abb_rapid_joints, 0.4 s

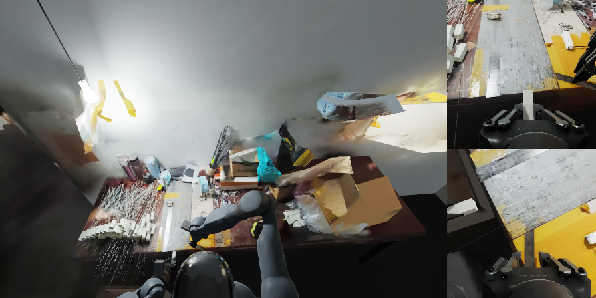R joints 39 90 -99 91 124 -34 20, 403 123 24, 9 19 -98, 89 -46 -1, 29. L joints 87 -19 -4 -136 -71 12 -47, 332 238 45, 67 -7 -74, -11 -99 0, 16. Camera -71 -49 1284, 70 -3 -71, -7 -100 -3
T_ROB_R: MoveAbsJ [39.3,89.8,-99.5,90.6,124.4,-34.4,19.8], vmax, fine, tool0;
T_ROB_R: g_MoveTo 29.0;
T_ROB_L: MoveAbsJ [87.2,-18.6,-4.3,-135.9,-71.3,11.8,-47.3], vmax, fine, tool0;
T_ROB_L: g_MoveTo 16.0;

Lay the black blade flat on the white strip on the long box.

T_ROB_R: MoveAbsJ [38.0,90.3,-99.8,89.3,123.7,-34.1,19.6], vmax, fine, tool0;
T_ROB_R: g_MoveTo 29.5;
T_ROB_L: g_MoveTo 0.0;
